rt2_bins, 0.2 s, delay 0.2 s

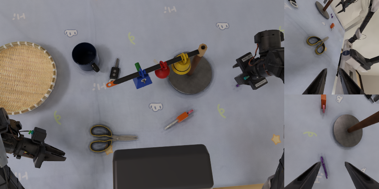R 426 -326 114, 18 14 -97, 87 44 22, 57. L 200 290 110, -28 -79 -55, -58 -32 75, 26. Camera 168 32 1002, 23 -2 -97, -8 -100 0

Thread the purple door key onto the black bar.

0 134 115 119 120 135 140 101 128 128 128 128 128 128 184
